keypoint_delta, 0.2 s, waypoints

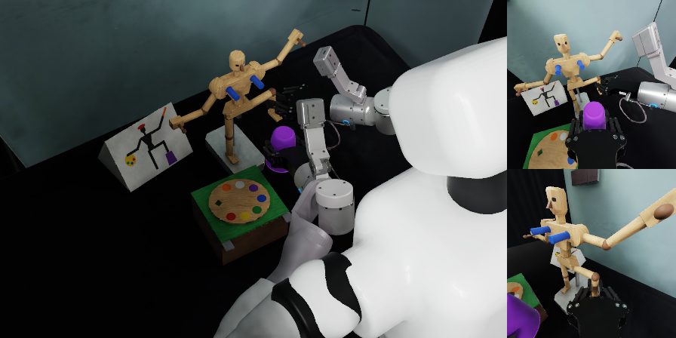R 49 971 956, -89 26 38, 38 -7 92, 15. L 65 949 812, -28 40 87, 96 6 28, 53. Camera 1118, 1 79 62, 100 -1 0

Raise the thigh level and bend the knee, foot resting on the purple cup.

R500500500506499514494501486 L515541520475498497499499496
